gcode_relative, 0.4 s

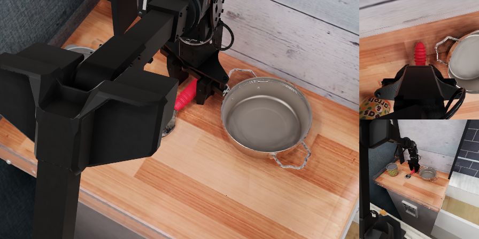R 384 93 19, 0 0 -100, -17 -98 0, 35. Camera 9 -121 624, 45 28 -85, 53 -85 0

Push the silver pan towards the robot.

G91 G1 X-5.1 Y-18.4 Z37.4 A-0.4 B0.4 C-0.5 S46.4
